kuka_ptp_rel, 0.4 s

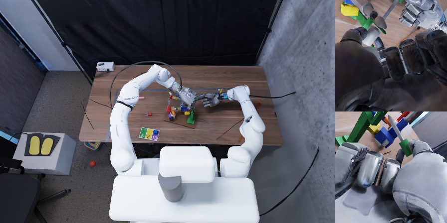R joints -6 -40 -49 -55 46 -54 61, 573 -139 168, -23 96 16, -3 -17 99, 14, tips -48 -154 236, -46 -175 236, -25 -147 137, -3 -149 133, 15 -155 126. L joints -41 14 116 -58 67 -53 55, 485 -80 205, 21 -21 -96, -25 -96 15, 17, tips -68 153 225, -69 180 226, -35 153 129, -16 156 127, 5 164 120. Camera -160 41 1321, 48 2 -88, -1 -100 -2

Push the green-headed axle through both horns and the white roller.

R: PTP_REL {A1 1.09, A2 -0.94, A3 -2.92, A4 -0.11, A5 3.11, A6 0.87, A7 -1.19}
R: GRIP(0.0)
L: PTP_REL {A1 2.14, A2 -1.24, A3 -3.67, A4 1.91, A5 2.95, A6 -3.62, A7 -2.74}
L: GRIP(0.0)
